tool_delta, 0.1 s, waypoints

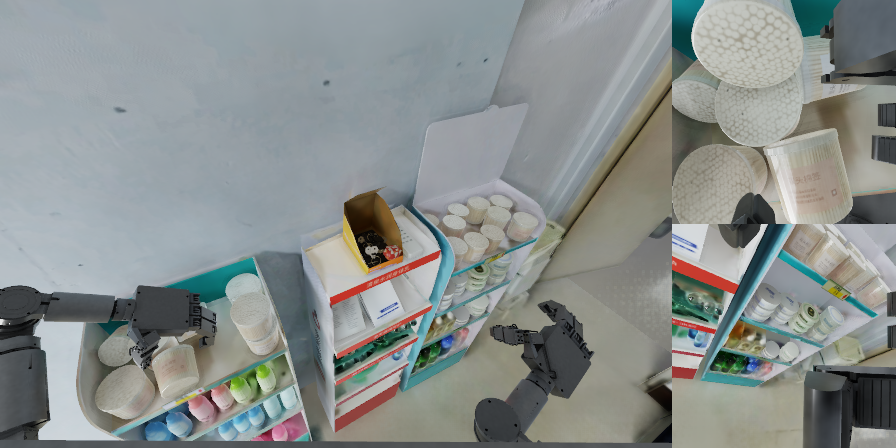R 457 669 365, -16 67 72, -98 -5 -17, 124, tips -60 -28 152, -102 -169 146, -78 -190 142, -6 -90 64. L -382 657 320, -45 86 -25, 53 48 70, 102, tips -59 59 143, -83 173 130, -63 201 127, -11 105 32. Base. Camera 778, 0 66 75, 100 0 0

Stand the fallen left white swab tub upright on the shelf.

R500500500t500500500i500499500m500500500 L501499506502498504500t500500500i500500500m500500500r500500500 B499500500
